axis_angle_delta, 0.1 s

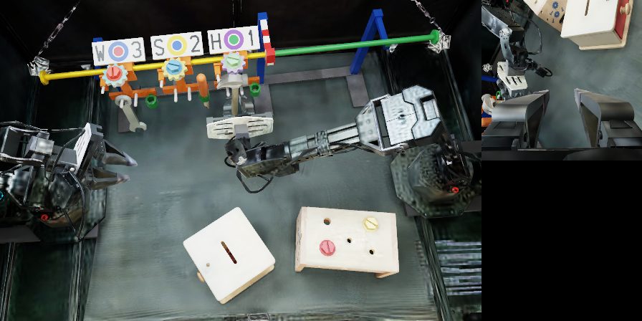R 198 19 157, 94 7 -34, 5 -100 -7, 14. L -13 244 253, -7 -78 -62, -54 56 -63, 29. Camera -309 23 1003, 37 -1 -93, -6 -100 -2

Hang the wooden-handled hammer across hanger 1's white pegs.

right position: -0.2 0.1 -0.8; rotation: -0.86 0.03 0.50 1.0; gripper: 0.0
left position: 0.2 0.0 0.1; rotation: -0.27 -0.95 0.15 0.3; gripper: 2.9
